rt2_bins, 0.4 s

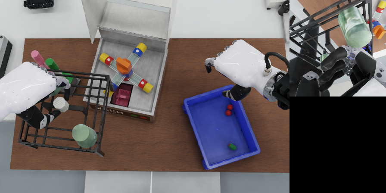R 390 -134 259, -14 47 -87, 80 57 18, 51, tips -57 105 188, -62 177 204, -63 120 151, -83 124 141, -103 129 132. L 312 190 336, -18 -52 -84, 88 -47 10, 23, tips 36 115 188, 39 175 198, 43 127 147, 64 131 139, 85 135 132. Camera 159 4 976, 26 3 -96, 2 -100 -3

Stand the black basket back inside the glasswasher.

0 128 128 128 128 128 128 121 128 128 128 128 128 128 128 128 128 128 128 128 128 128 128 148 92 126 129 129 119 255 128 128 128 128 128 128 128 128 128 128 128 128 128 128 128
